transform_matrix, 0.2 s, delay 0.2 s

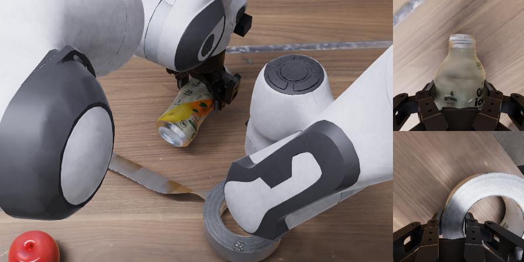R 424 -108 37, 0 0 -100, -72 69 0, 27. L 613 -11 63, 0 0 -100, -57 -82 0, 64. Camera 25 17 886, 53 -2 -85, -3 -100 0
right matrix: -0.694 -0.720 -0.001 0.424 -0.720 0.694 0.003 -0.108 -0.001 0.002 -1.000 0.037; gripper: 0.027
left matrix: 0.821 -0.570 0.000 0.613 -0.570 -0.821 0.000 -0.011 0.000 0.000 -1.000 0.063; gripper: 0.064

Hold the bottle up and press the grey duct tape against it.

right matrix: -0.754 -0.657 -0.003 0.427 -0.657 0.754 0.004 -0.111 0.000 0.004 -1.000 0.049; gripper: 0.000
left matrix: 0.910 -0.415 0.000 0.608 -0.415 -0.910 -0.001 -0.008 0.001 0.001 -1.000 0.116; gripper: 0.024
